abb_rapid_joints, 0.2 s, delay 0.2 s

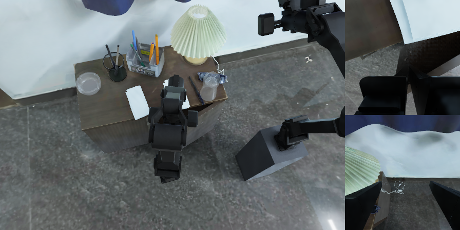R joints 0 70 75 -44 1 -1, 353 -232 284, 77 -2 -64, 0 -100 2, 86. L joints -20 88 35 -37 0 0, 191 161 -29, 0 1 -100, -34 -94 -1, 0. Camera -165 266 900, 39 -11 -91, -26 -97 1
T_ROB_R: MoveAbsJ [-0.2,70.0,74.8,-44.4,0.9,-0.6], vmax, fine, tool0;
T_ROB_R: g_MoveTo 85.6;
T_ROB_L: MoveAbsJ [-20.4,88.0,34.6,-36.9,-0.3,0.0], vmax, fine, tool0;
T_ROB_L: g_MoveTo 0.0;

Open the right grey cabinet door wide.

T_ROB_L: MoveAbsJ [-27.0,84.6,31.4,-36.9,-0.3,0.1], vmax, fine, tool0;
